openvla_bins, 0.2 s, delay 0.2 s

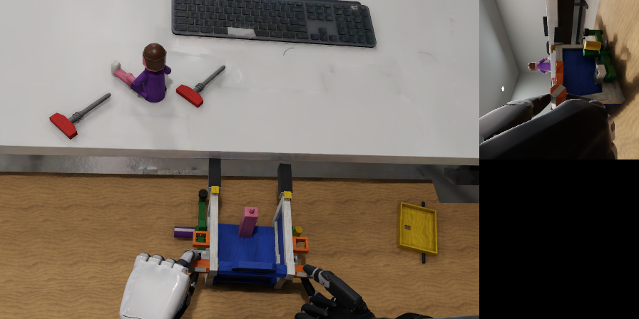R 100 171 813, -50 -75 44, -15 57 81, 17, tips -22 93 166, -23 134 173, -27 102 120, -46 104 116, -64 103 111. L -63 159 792, 44 -25 86, 10 -94 -32, 18, tips -5 94 163, -4 135 174, 7 99 121, 26 105 118, 44 109 116. Camera 713, 14 -57 -81

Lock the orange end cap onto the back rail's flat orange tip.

128 129 128 144 129 131 0 128 128 128 128 128 128 128 128 128 128 128 128 128 128 128 127 128 128 105 126 125 0 128 128 128 128 128 128 128 128 128 128 128 128 128 128 128
